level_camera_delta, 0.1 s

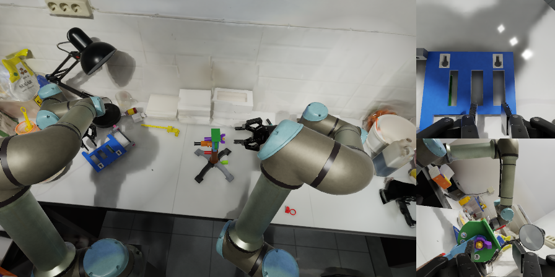R 130 800 556, -100 -1 -4, -1 -86 51, 53. L -534 981 611, 19 96 -19, -70 0 -72, 34. Camera 1053, 1 83 56, 100 -2 0

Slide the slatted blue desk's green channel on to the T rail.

R500500500500500500499 L508512492500500500500
